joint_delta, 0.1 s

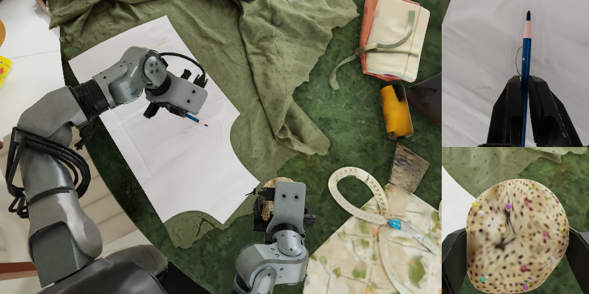R joints -60 7 19 1 -43 80 66, 330 49 51, 40 52 -76, 79 -61 0, 71. L joints -31 87 -20 12 -24 25 -71, 260 308 43, 20 -31 -93, -85 -53 -1, 6. Camera 175 15 812, 14 24 -96, 86 -52 0

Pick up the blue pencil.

R484524584525543429550484 L487482513360445738608494
